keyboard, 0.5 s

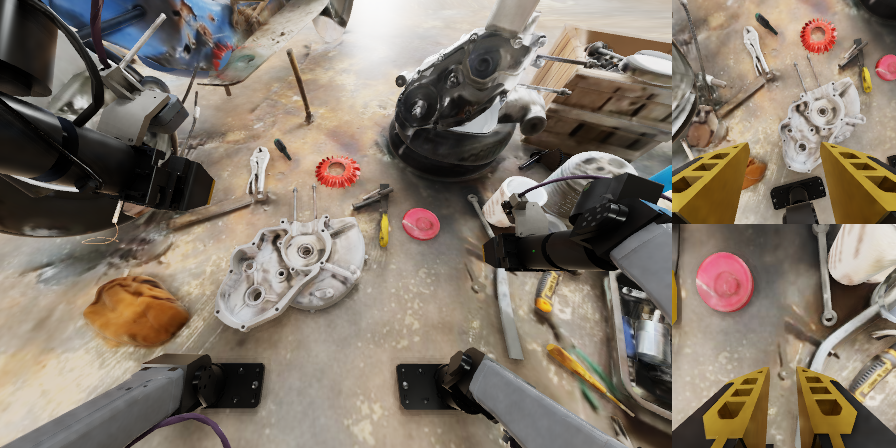R 332 430 180, -1 93 36, 100 2 -2, 22. L -225 238 206, 12 89 45, 97 0 -26, 67. Camera 531, -1 86 51, 100 1 0

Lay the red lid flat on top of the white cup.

R> a90 f28 w43 i1 q4
